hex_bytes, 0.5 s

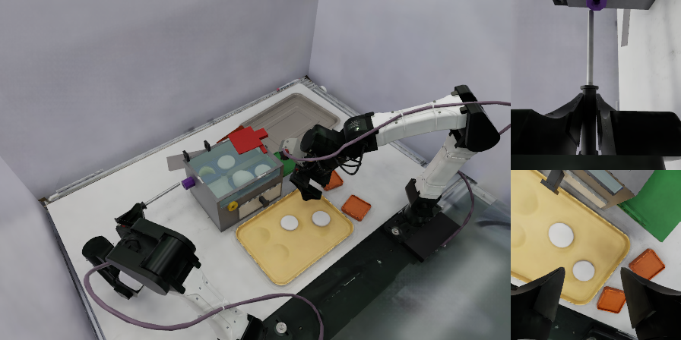R 152 767 600, -46 86 23, 32 -8 94, 77. L -322 786 526, 32 3 95, 2 100 -4, 18. Camera 903, 0 76 65, 100 0 0

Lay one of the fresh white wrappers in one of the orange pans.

7CA6519FA9967FD62D1ED7FF80A8018018067F6FF6
